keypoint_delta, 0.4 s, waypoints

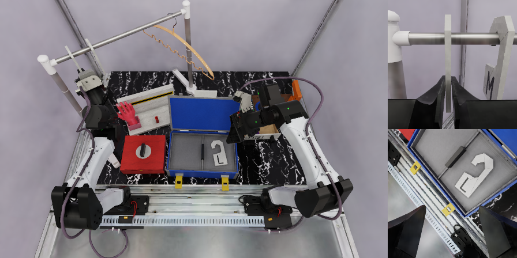R 157 704 380, -65 74 18, 66 42 63, 76. L -379 518 523, -49 -50 72, 82 0 57, 7. Camera 947, 0 86 50, 100 0 0

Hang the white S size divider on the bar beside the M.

R487508495509516530544509514 L501500501512500509484500488
